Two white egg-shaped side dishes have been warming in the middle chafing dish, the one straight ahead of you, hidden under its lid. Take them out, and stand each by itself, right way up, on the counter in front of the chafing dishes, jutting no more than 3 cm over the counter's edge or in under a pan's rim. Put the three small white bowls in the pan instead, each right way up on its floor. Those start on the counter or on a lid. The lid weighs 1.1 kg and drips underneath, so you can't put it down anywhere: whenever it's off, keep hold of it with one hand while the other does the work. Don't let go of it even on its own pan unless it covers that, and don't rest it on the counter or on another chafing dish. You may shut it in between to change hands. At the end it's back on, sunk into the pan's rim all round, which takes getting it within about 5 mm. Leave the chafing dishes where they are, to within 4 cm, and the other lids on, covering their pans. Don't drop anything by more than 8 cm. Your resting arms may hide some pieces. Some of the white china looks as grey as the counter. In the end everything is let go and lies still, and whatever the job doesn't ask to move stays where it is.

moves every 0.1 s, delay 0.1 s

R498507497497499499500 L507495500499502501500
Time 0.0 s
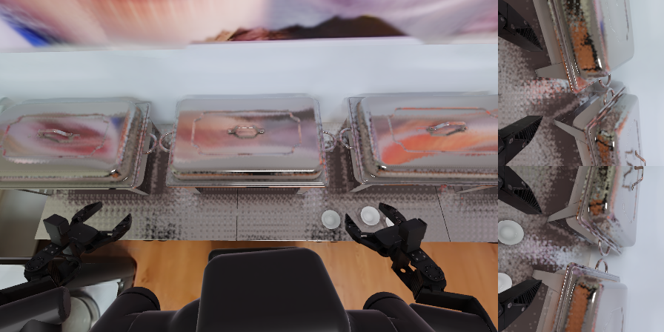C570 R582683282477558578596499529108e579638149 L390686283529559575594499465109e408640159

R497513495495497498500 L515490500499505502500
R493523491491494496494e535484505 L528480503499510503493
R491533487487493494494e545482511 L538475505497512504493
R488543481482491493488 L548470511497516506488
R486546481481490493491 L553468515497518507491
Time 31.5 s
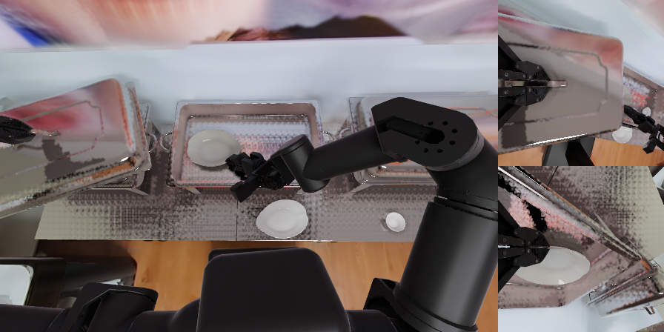C570 R475688323435565539468430563002e573581283 L359628317544589516532501405010e374588234

R499476501e516492493
R498466504e519489491
R497468505
R497475504
R499486504
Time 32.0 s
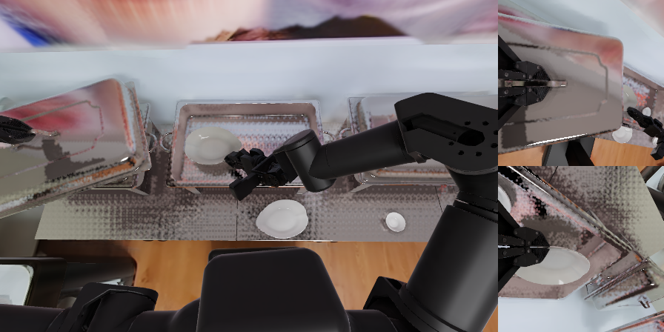C570 R476679322435566538467430564002e577577281 L359628317544589516532501405010e374588234

R499491504
R499494504
R499494503
R499494503
R499494504
R499496503
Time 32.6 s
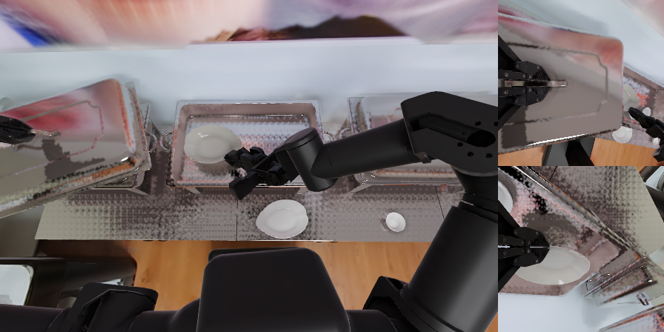C570 R475677322435565539468430564002e577575280 L359628317544589516532501405010e374588234

R499498502
R500499502
R500499501
hold
hold
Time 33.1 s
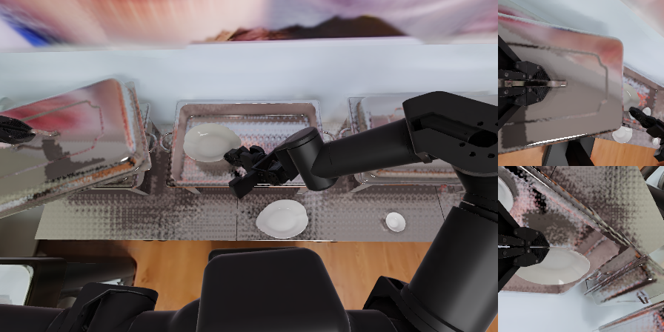C570 R475676323434565539468429563002e580574279 L359628317544589516532501405010e374588234

hold
R506496497
R513492494
R527487485
R538484478500499500499
R546482469
R551482465499499500499
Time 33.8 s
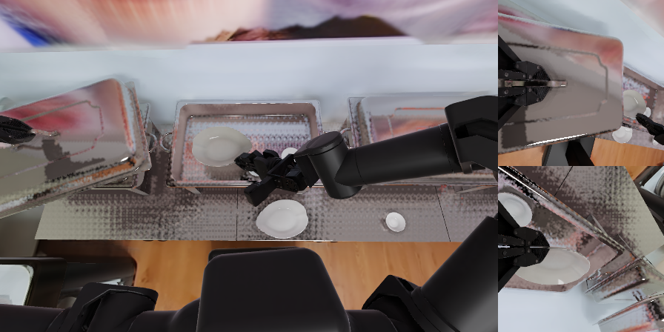C570 R490670314434564539467429562002e593570268 L359628317544589516532501405010e374588234

R551484459e561497445
R550485459499499501499e563505436
R548488457
R548490457500500502499
R549495456
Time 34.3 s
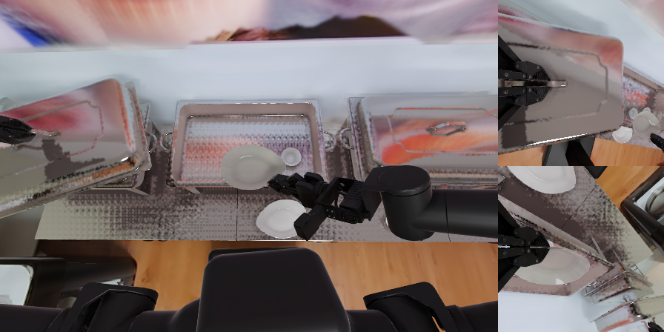C570 R515664292432565535465430562002e615567240 L359628317544589516532501405010e374588234

R551499456499500501499
R556507456e481458452
R559514461499502499499
R557521465498501500499
R557526467
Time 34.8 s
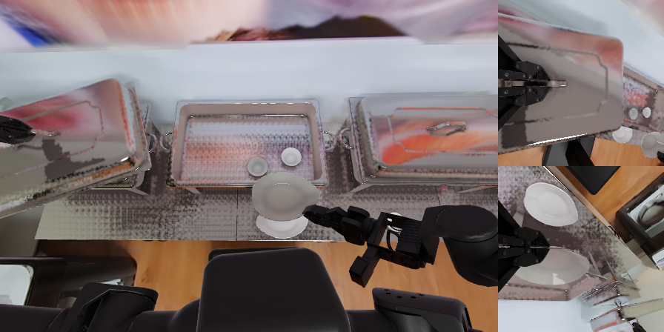C570 R539668271430563533464428560002e615557219 L359628317544589516532501405010e374588234

R557532472497501499499
R555535475
R553539482498501501499
R552541485
R552543492498500500499
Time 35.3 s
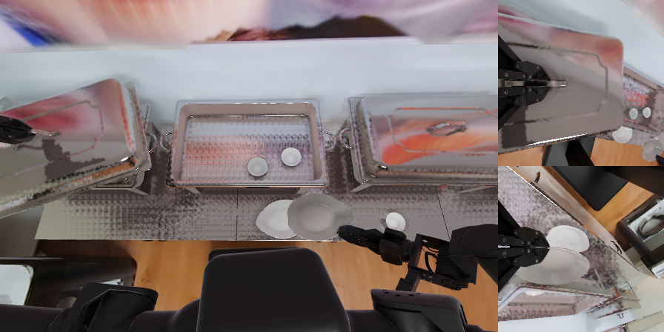C570 R567685261429563532463429560002e621566220 L359628317544589516532501405010e374588234

R551544496
R550544502498499501499
R549545505
R543540510
R537535511500500500499
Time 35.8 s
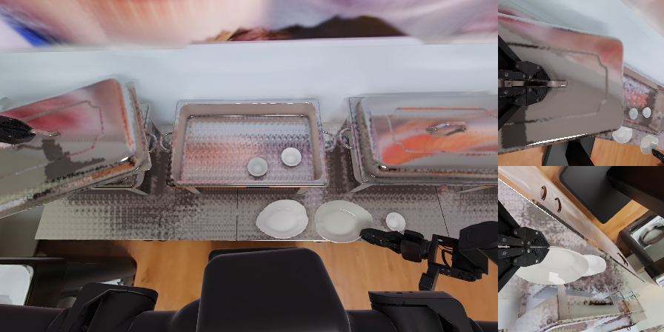C570 R592707262429564528462431561002e630589222 L359628317544589516532501405010e374588234

R522532508
R511531506
R502525501
R500521501
R499511500499500501519
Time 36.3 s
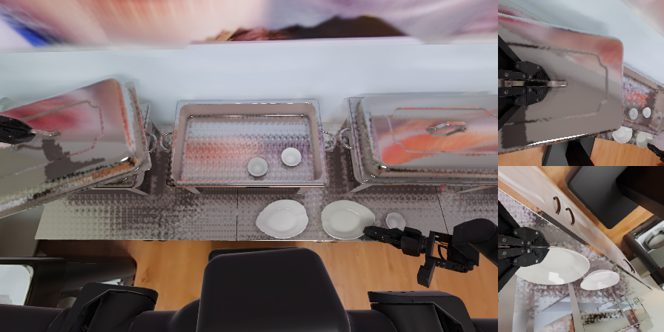C570 R599721264429564528461430560002e632607220 L359628317544589516532501405010e374588234

R498504500500500501519
R500502500500500500515
R500501498499500500505
R500501498
R501501498
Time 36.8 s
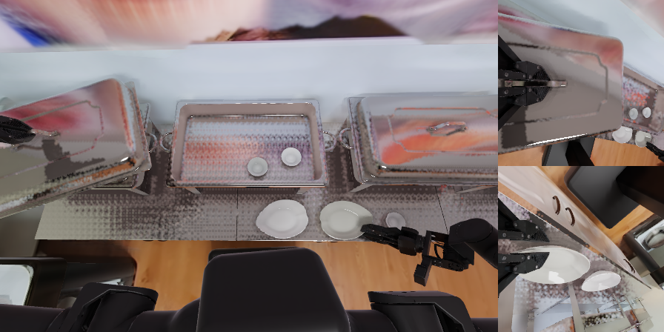C570 R598722265428563528462430560019e632610220 L359628317544589516532501405010e374588234

R500501498
R500501498
R500501498
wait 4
R507493497
R514487494
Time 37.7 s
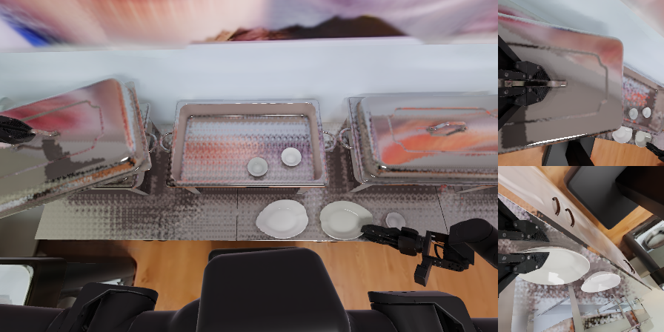C570 R598721264427563528463430561019e632609220 L359628317544589516532501405010e374588234

R523486494497504498506
R526487496493507498506
R532490499485514497520
R536492506479520496518
R539493508477522496528
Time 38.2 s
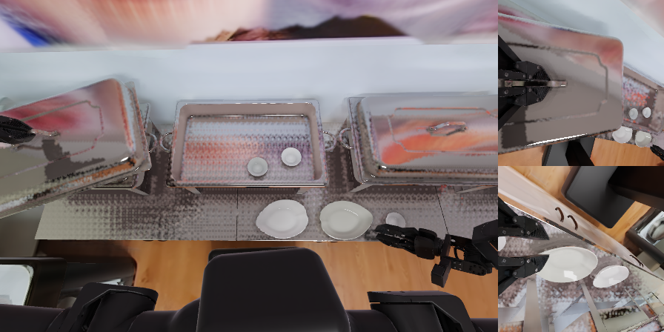C570 R612716264435571528475446580036e632604221 L359628317544589516532501405010e374588234

R539494509477523496520
R539496507476523496529
R539497506475523496520
R537498505477522496527
R532498504478520497518
